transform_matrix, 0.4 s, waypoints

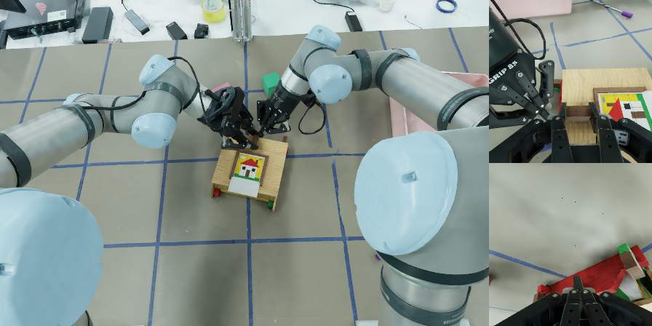R 609 -46 35, -33 47 -82, -82 -57 0, 0. L 563 -27 88, -18 -68 -71, -96 27 -1, 33. Camera 177 -20 801, 41 3 -91, -2 -100 -4
right matrix: 0.465 -0.823 -0.327 0.609 -0.672 -0.568 0.475 -0.046 -0.576 -0.001 -0.817 0.035; gripper: 0.000
left matrix: -0.195 -0.964 -0.182 0.563 -0.684 0.267 -0.679 -0.027 0.703 -0.007 -0.711 0.088; gripper: 0.033

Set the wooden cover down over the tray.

right matrix: 0.466 -0.822 -0.328 0.609 -0.672 -0.570 0.473 -0.046 -0.575 0.000 -0.818 0.035
left matrix: -0.195 -0.964 -0.182 0.570 -0.684 0.267 -0.679 -0.029 0.703 -0.008 -0.711 0.088; gripper: 0.000
